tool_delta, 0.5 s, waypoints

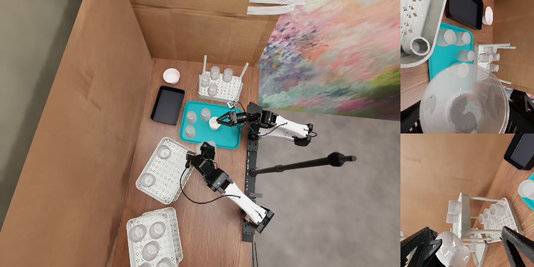R 104 992 345, -98 19 -9, 16 96 22, 82. L 25 986 191, -10 65 75, 10 -74 66, 71. Camera 1310, 0 96 27, 100 0 0

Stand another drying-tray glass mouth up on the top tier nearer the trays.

R624566507441506493501 L522470434519530535482
